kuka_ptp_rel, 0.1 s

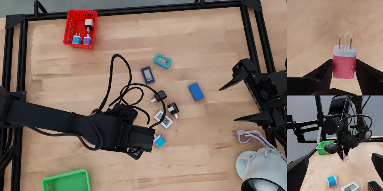R joints 16 1 2 1 -1 3, -58 -226 220, -25 97 2, 96 25 -8, 80. L joints -15 121 93 -63 0 -69, -110 82 56, 0 3 -100, -60 -80 -2, 27. Camera -129 1 722, 21 -2 -98, -8 -100 0

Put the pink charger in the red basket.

L: PTP_REL {A1 0.53, A2 -0.12, A3 0.00, A4 -0.14, A5 -0.01, A6 0.47}
L: GRIP(0.0)
